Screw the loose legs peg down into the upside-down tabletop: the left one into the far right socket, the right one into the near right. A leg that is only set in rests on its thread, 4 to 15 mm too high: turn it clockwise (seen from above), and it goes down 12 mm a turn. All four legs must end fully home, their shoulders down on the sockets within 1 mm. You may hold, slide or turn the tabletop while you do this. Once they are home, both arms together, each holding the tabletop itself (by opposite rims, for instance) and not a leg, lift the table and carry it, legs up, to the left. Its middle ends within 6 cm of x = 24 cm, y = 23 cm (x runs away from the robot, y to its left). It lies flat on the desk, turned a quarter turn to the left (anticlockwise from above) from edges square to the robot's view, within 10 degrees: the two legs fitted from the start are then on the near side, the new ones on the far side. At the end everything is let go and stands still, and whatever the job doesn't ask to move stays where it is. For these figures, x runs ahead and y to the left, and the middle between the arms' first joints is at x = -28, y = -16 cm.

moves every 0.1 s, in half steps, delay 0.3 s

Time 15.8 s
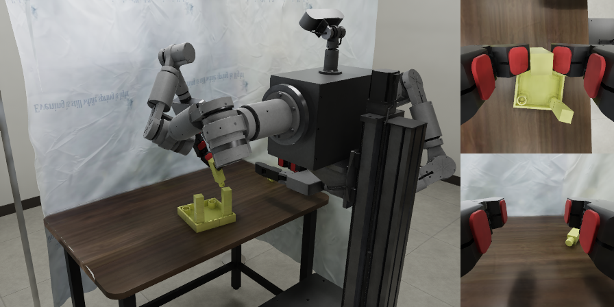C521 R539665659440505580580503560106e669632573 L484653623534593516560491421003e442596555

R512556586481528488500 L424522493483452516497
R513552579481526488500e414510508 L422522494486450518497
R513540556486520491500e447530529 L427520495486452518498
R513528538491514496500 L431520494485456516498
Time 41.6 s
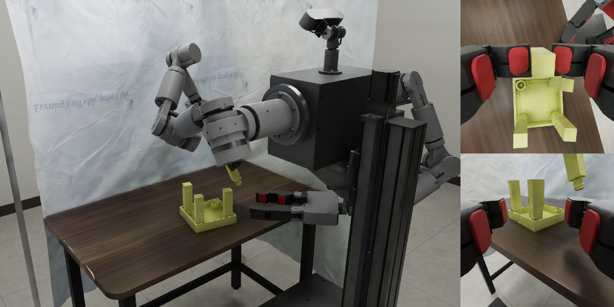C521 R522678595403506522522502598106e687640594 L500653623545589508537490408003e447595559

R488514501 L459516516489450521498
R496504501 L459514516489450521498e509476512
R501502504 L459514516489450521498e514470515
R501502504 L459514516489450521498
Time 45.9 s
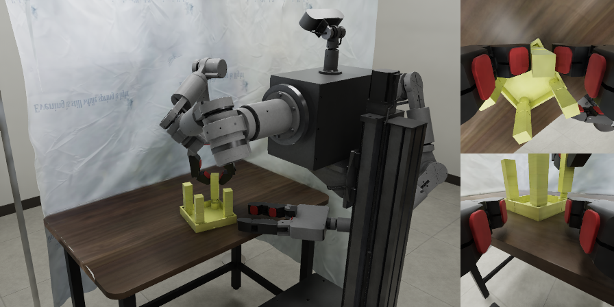C521 R513689593405507531531501595106e670642583 L482672627511599503598489486003e454592565

L507500503500572500498
L509500502500594500498
L510500500500602500498
L510500500500602500498
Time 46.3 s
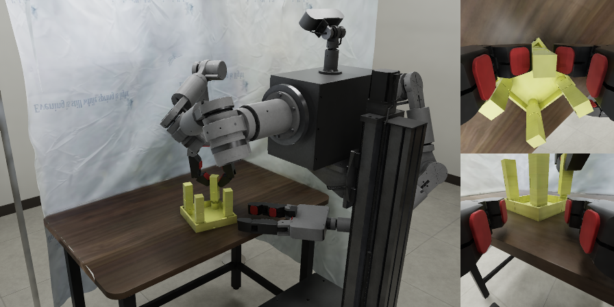C521 R513689593405507531531501595106e670642583 L482674627511599501595490471003e454592565

L510500498500600500498
L507500496500600500498e543472518
L507500496500602500498e532462513
L507502494500602500498
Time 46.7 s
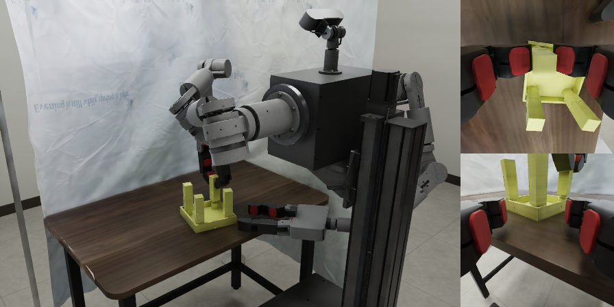C521 R513689593405507531531501595106e670642583 L484675627509599492544489411003e462582570

L504500493500600500498
L503500493500600500498
L500502492500602500498
L500502492500602500498
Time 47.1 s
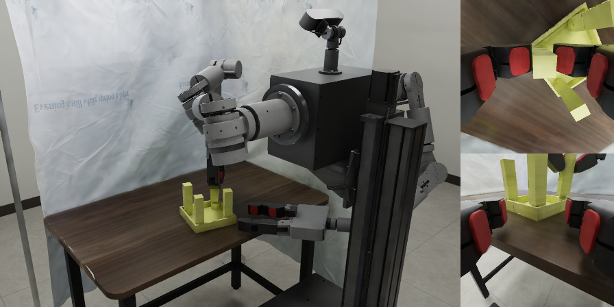C521 R513689593405507531531501595106e670642583 L485675626502599488479489403003e468576573

L498502492500580500498
L497502495500558502498e498542499
L500494498500530502498e509538502
L500488498500506500498
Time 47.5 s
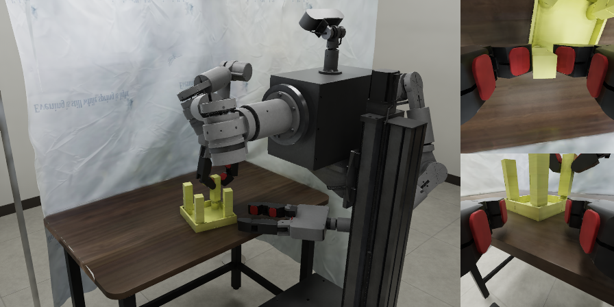C521 R513689593405507531531501595106e670642583 L486675625493599491415490449003e467576573

L502482501500500500514
L502480501500500500510
L502482501500500500523
L500488502500500500508
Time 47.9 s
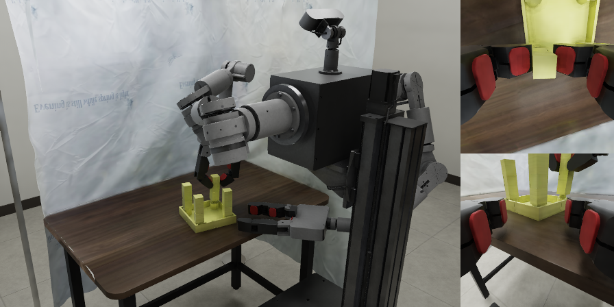C521 R513689593405507531531501595106e670642583 L485674624491599492407489466003e467581573

L500494502500500500540
L500496500500500500540
L490500502508500490540
L481502507518500479540
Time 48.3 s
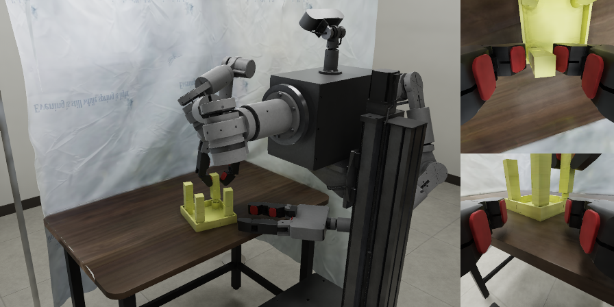C521 R513689593405507531531501595106e670642583 L485671624490599492407488466025e468578573

L480504503514454489525
L491502498503408497507e501550496
L502500500502350500500e533554509
L502502500500306500500
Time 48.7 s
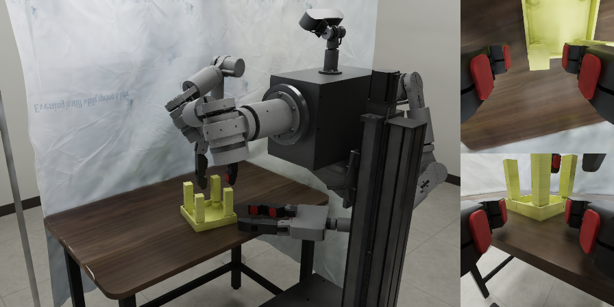C521 R513689593405507531531501595106e670642583 L483671625498600499409498459103e458583569

L500502500500272500500
L502500500500244500500e535534508
L500500498500216500500e537532508
L501500498500190500500e535526508
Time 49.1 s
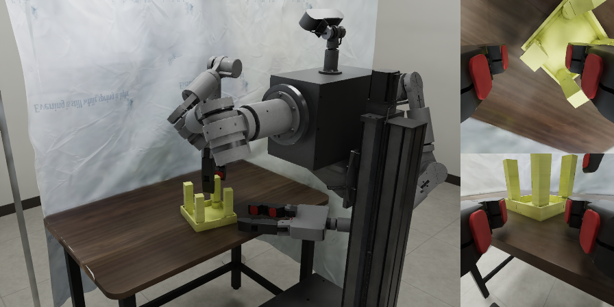C521 R513689593405507531531501595106e670642583 L483671625499600500476500403106e460591569

L501502498500162500500e526518506
L500502498500136500500e517510504
L500500500500108500500
L500500500500080500500
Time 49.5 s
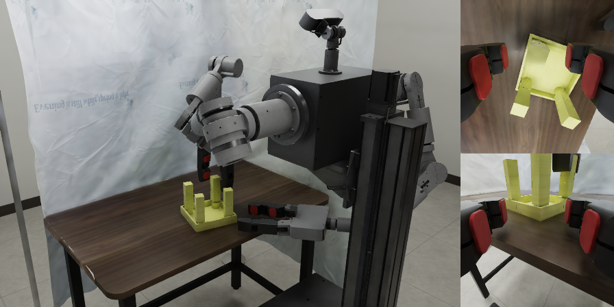C521 R513689593405507531531501595106e670642583 L483670626500600500576501435106e465594570

L500500500500096502500
L500500500500112500500
L500500500500174500500
L500500500500234500500
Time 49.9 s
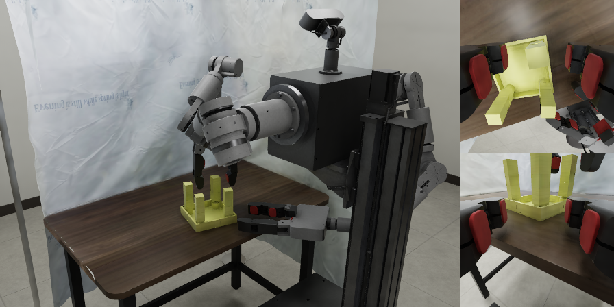C521 R513689593405507531531501595106e670642583 L483671626500600500594500535106e467595570

L500500500500294500500
L500500500500356500500
L500500498500416500500
L500500498500476500500
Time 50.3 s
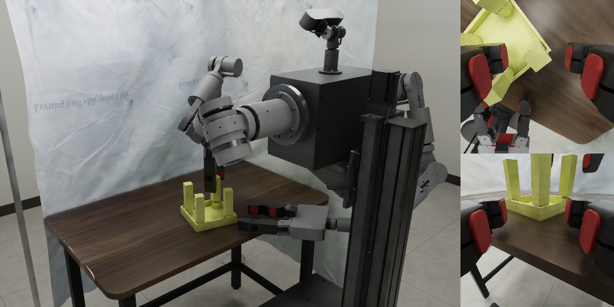C521 R513689593405507531531501595106e670642583 L483671626500600501515499599106e467596570

Le494494499
Le494492499
hold
hold
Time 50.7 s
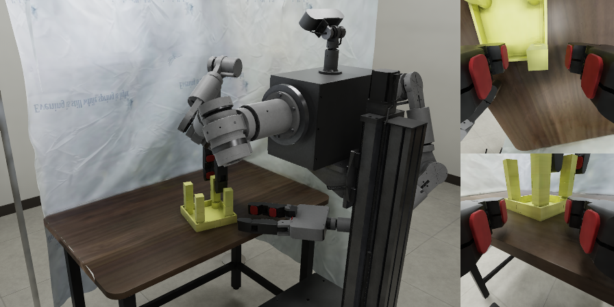C521 R513689593405507531531501595106e670642583 L483671625500600500465500594106e467596570

hold
hold
hold
L503492505500494500460
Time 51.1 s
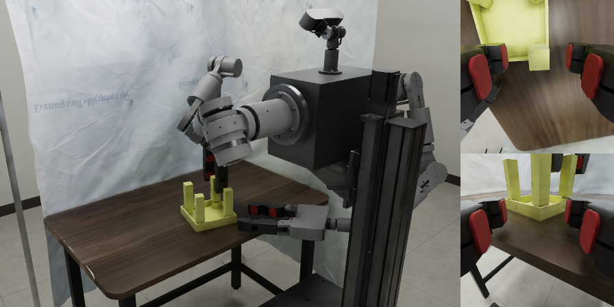C521 R513689593405507531531501595106e670642583 L483671625500600500465500594106e466596570

L504484509500488500460
L501488506500492500482
L500496502500498500464e485480499
L500500500500530500509e479478497
L500500500500560500500
L500502500500598500500
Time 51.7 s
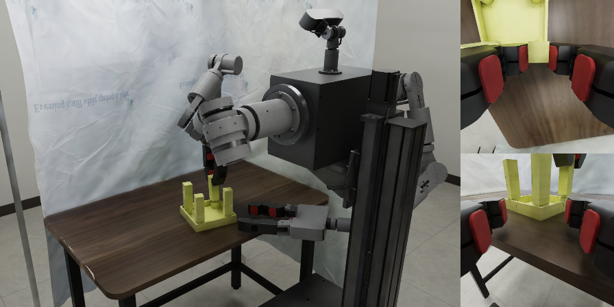C521 R513689593405507531531501595106e670642583 L484669626500600500460500592035e466593571

L500502500500628500507
L498502500500638500500
L498500500500638500500
L500502500500638500509
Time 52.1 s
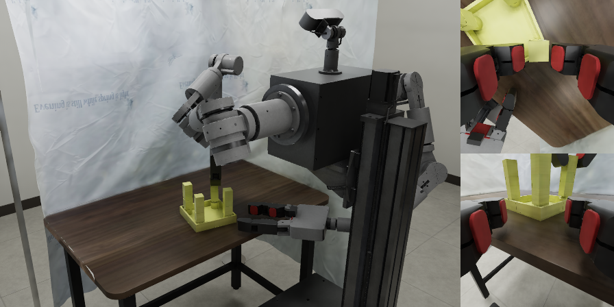C521 R513689593405507531531501595106e670642583 L484669626500600500502500600035e463589570

L500502500500636500500e500502500
L500502500500636500500e504508501
L500502498500638500507
L500502500500638500500
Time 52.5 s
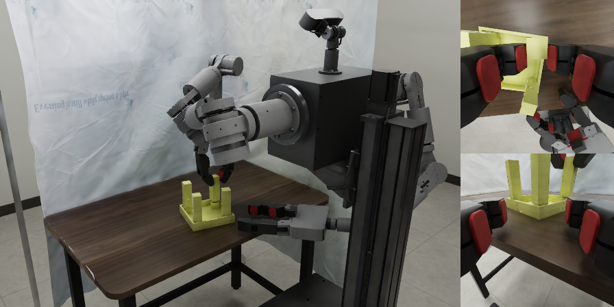C521 R513689593405507531531501595106e670642583 L483669626500600500593500538034e460585569

L500502500500638500505
L500500500500638500508e504510501
L500500500500636500500e509516502
L500504500500638500500
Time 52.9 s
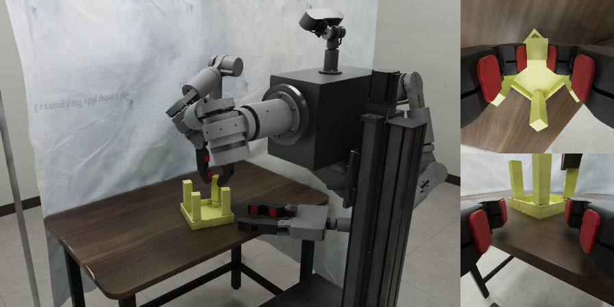C521 R513689593405507531531501595106e670642583 L484670626500600500580500440035e459586569

L500504500500638500506
L500502500500638500500
L500500500500638500505e507508503
L500502500500636500508e511514504
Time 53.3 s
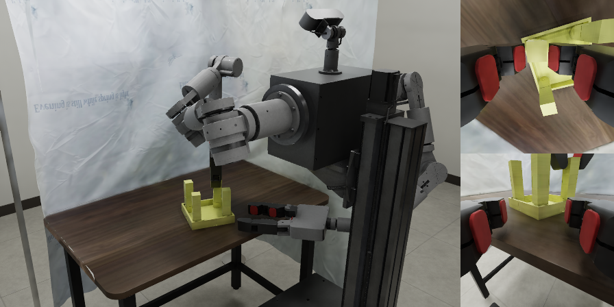C521 R513689593405507531531501595106e670642583 L484670626500600500489500401033e459586569

L500504498500638500500
L500502500500608500500
L500502498498578500510e509508504
L500500500500540500500e515516505
